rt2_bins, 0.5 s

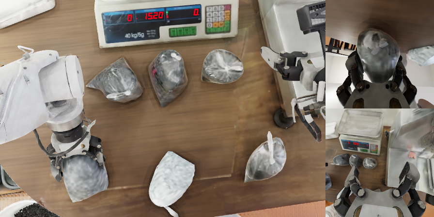R 454 -243 279, 81 11 -58, 14 -99 0, 119. L 296 194 52, -60 1 -80, 8 -99 -7, 83. Camera 231 19 875, 21 -3 -98, -12 -99 0

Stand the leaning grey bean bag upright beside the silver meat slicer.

0 128 128 128 128 128 128 2 129 129 152 128 128 128 166
